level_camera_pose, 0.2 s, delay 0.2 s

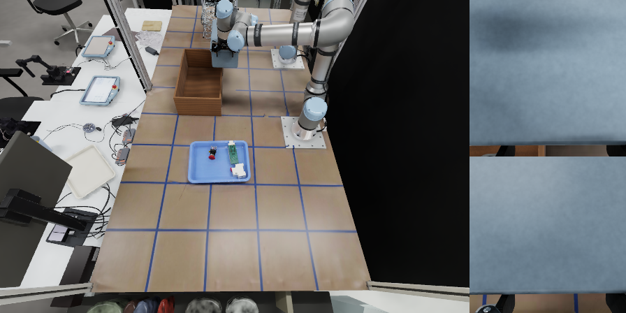R -30 734 1460, 1 95 -32, -100 1 -1, 88. L -29 736 1121, 0 95 32, 100 0 1, 88. Camera 999, 4 86 50, 100 -4 0
R493683615501595468400501499088 L493684530500595532600500501088

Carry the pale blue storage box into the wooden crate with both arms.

R486683608501594467400500499088 L486683524500595533600500501088
